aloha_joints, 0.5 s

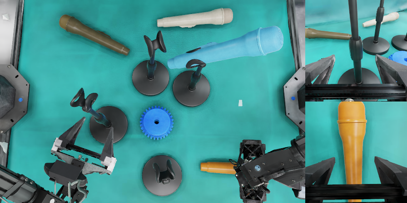R joints 34 11 30 13 63 -150, -198 -259 42, -2 -32 -95, -100 5 0, 69. L joints -48 29 22 62 101 -145, -90 150 121, 94 -31 -13, -32 -95 -2, 70. Camera -161 5 798, 20 1 -98, 1 -100 -1
[-0.837, 0.515, 0.391, 1.077, 1.760, -2.537, 0.99, 0.589, 0.197, 0.520, 0.229, 1.108, -2.615, 0.99]

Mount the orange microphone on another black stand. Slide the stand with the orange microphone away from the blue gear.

[-0.791, 0.477, 0.422, 1.110, 1.728, -2.545, 1.00, 0.601, 0.225, 0.566, 0.242, 1.053, -2.631, 1.00]
